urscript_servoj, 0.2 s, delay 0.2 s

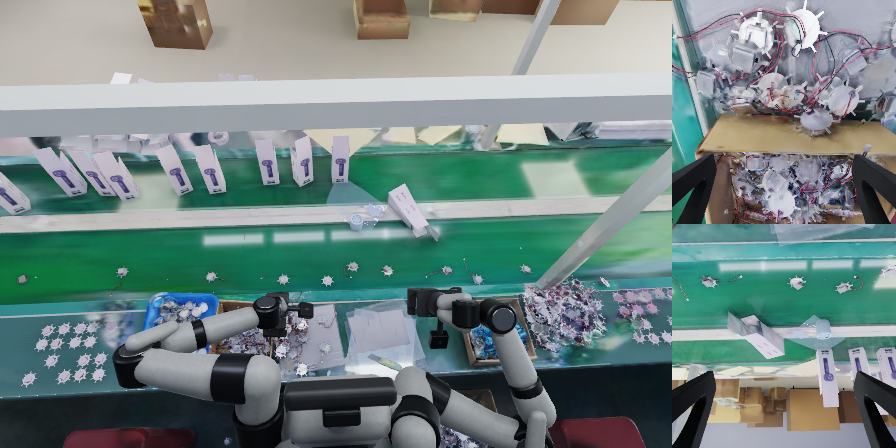R joints 48 76 110 -141 20 -67 -90, 281 -253 311, 57 1 -82, 1 100 2, 89. L joints -56 69 -78 -142 -9 61 -58, 298 162 119, 1 1 -100, -100 3 -1, 85. Camera -117 23 1246, 56 -4 -83, -4 -100 2
servoj([0.8431, 1.3240, 1.9157, -2.4646, 0.3418, -1.1737, -1.5706]) # right
rq_move(2) # right
servoj([-0.9704, 1.2031, -1.3551, -2.4834, -0.1561, 1.0678, -1.0048]) # left
rq_move(15) # left

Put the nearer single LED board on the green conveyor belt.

servoj([-1.1151, 0.8650, -1.6520, -2.3691, -0.3216, 0.9156, -1.0302]) # left
rq_move(91) # left
